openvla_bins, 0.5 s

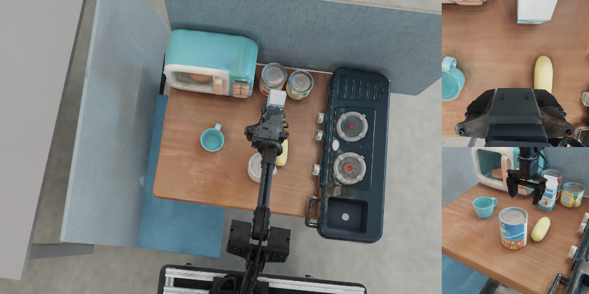R 104 -22 1026, -1 23 97, 99 13 -2, 53. Camera 1099, 0 -21 -98

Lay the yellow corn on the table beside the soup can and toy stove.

128 127 128 128 129 128 254
